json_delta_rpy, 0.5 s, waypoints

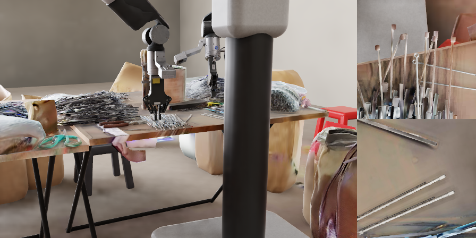R 328 -50 70, -40 13 -91, 87 -27 -42, 0. L 239 190 22, 0 0 -100, 6 100 0, 7. Camera -1027 579 284, 92 -34 -20, -34 -94 -1

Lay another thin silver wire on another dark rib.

{"right": {"position": {"x": -0.3, "y": 0.1, "z": 0.4}, "rotation": {"roll": 0.1, "pitch": 0.2, "yaw": -0.4}}, "left": {"position": {"x": -4.0, "y": 13.0, "z": 31.3}, "rotation": {"roll": -0.2, "pitch": -0.1, "yaw": 15.4}}}
